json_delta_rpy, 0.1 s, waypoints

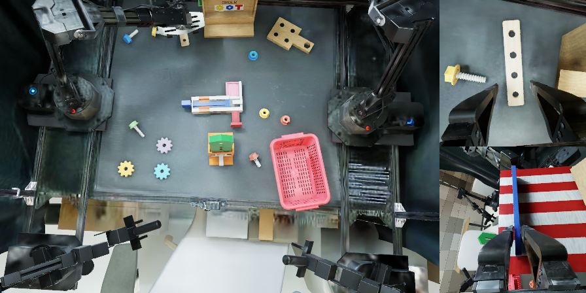R 270 -74 322, -51 80 -31, 58 5 -81, 8. L 280 148 36, 40 10 -91, 24 -97 0, 48. Camera -311 -21 1048, 18 1 -98, 6 -100 0

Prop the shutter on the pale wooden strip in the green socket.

{"right": {"position": {"x": 1.2, "y": 1.5, "z": 1.5}, "rotation": {"roll": 0.1, "pitch": -0.7, "yaw": -0.5}, "grip": 0.00}, "left": {"position": {"x": 5.1, "y": 0.2, "z": -1.6}, "rotation": {"roll": -0.3, "pitch": -0.6, "yaw": 0.1}, "grip": 0.79}}
